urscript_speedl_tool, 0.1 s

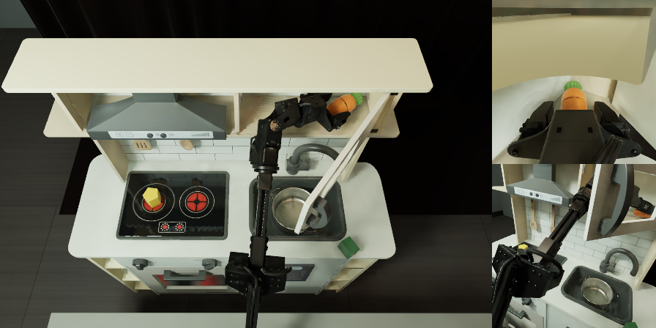R 175 548 453, 84 25 48, 50 0 -87, 50. Camera 837, 0 86 51, 100 0 0

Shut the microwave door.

speedl(in_tool([0.005, 0.004, -0.001, 0.00, 0.00, 0.00]), a=5)
rq_move(0)
